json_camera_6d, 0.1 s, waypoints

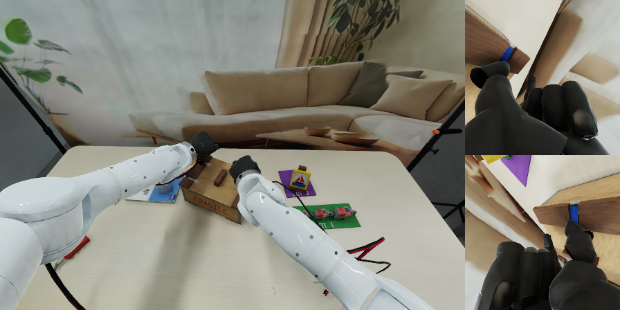R 47 80 749, -1 48 88, 7 87 -48, 39, tips -12 -129 194, -9 -175 193, -20 -127 109, -5 -129 101, 11 -125 93. L -101 -4 839, 13 43 90, 36 -86 36, 39, tips -30 112 192, -30 159 187, -33 122 110, -15 126 104, -3 128 97. Camera 704, -1 -72 -70
{"right": {"position": [0.047, 0.080, 0.749], "rotation": [0.997, -0.056, 0.046, 0.071, 0.874, -0.480], "gripper": 0.039, "thumb": [-0.012, -0.129, 0.194], "index": [-0.009, -0.175, 0.193], "middle": [-0.020, -0.127, 0.109], "ring": [-0.005, -0.129, 0.101], "little": [0.011, -0.125, 0.093]}, "left": {"position": [-0.101, -0.004, 0.839], "rotation": [-0.924, -0.273, 0.268, 0.358, -0.863, 0.356], "gripper": 0.039, "thumb": [-0.030, 0.112, 0.192], "index": [-0.030, 0.159, 0.187], "middle": [-0.033, 0.122, 0.110], "ring": [-0.015, 0.126, 0.104], "little": [-0.003, 0.128, 0.097]}}

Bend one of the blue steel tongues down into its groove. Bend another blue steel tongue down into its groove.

{"right": {"position": [0.046, 0.084, 0.750], "rotation": [0.997, -0.059, 0.047, 0.074, 0.871, -0.486], "gripper": 0.042, "thumb": [-0.011, -0.129, 0.194], "index": [-0.009, -0.175, 0.193], "middle": [-0.020, -0.127, 0.109], "ring": [-0.005, -0.129, 0.101], "little": [0.011, -0.125, 0.092]}, "left": {"position": [-0.101, 0.001, 0.841], "rotation": [-0.927, -0.271, 0.259, 0.353, -0.864, 0.360], "gripper": 0.042, "thumb": [-0.030, 0.112, 0.192], "index": [-0.029, 0.158, 0.187], "middle": [-0.033, 0.122, 0.110], "ring": [-0.015, 0.126, 0.104], "little": [-0.003, 0.128, 0.097]}}
